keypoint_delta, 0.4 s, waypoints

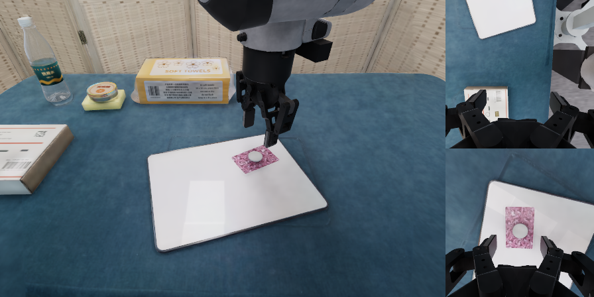R 68 263 362, 0 100 1, 49 1 -87, 60. L -250 41 236, 2 100 -4, -2 -4 -100, 85. Camera 342, 0 65 76, 100 0 0

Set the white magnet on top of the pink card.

R500463499499500500499499500
